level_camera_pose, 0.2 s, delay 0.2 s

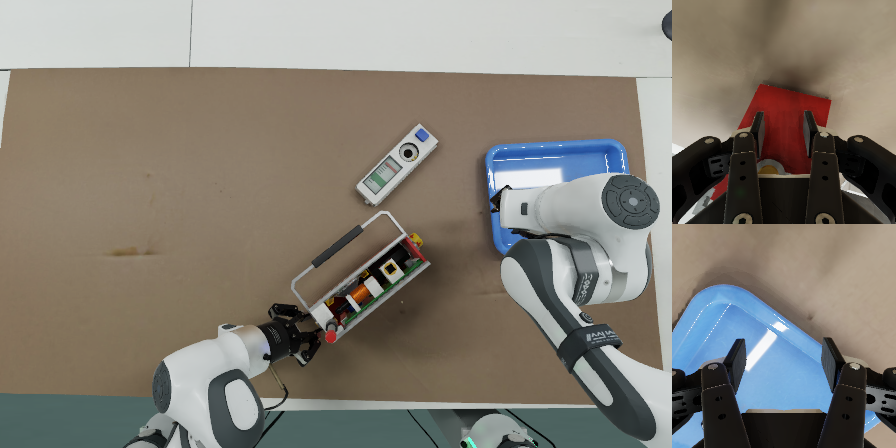R 365 780 98, 1 100 5, -66 -3 75, 60. L -48 814 -126, 61 78 15, -57 30 76, 37. Camera 867, 0 99 11, 100 0 0
R591695275501600505434497575060 L488703218561578515443530576037

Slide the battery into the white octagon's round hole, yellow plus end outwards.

R612698277512598514432498573060 L488704218561578515443530576036
